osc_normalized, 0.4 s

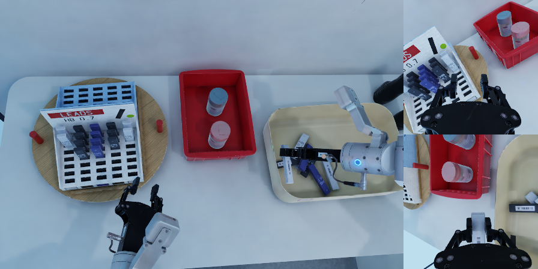R 526 -73 158, 31 55 -77, 11 -83 -55, 19. L 442 247 186, 94 -15 -30, -27 -87 -42, 35. Camera 300 203 868, 35 -10 -93, -3 -99 10

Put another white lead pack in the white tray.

[-0.084, 0.266, 0.001, 0.174, 0.014, -0.093, 0.84, -0.094, -0.240, -0.040, 0.128, -0.234, -0.197, -0.03]
